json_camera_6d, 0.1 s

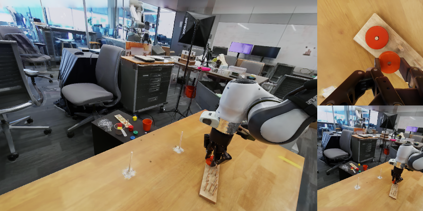R 217 229 567, -11 89 45, 25 46 -85, 36. Camera 466, 12 -89 -44
{"arm": {"position": [0.217, 0.229, 0.567], "rotation": [0.961, -0.018, 0.277, 0.254, 0.461, -0.851], "gripper": 0.036}}

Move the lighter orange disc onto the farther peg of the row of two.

{"arm": {"position": [0.216, 0.236, 0.569], "rotation": [0.961, -0.019, 0.276, 0.254, 0.462, -0.850], "gripper": 0.000}}
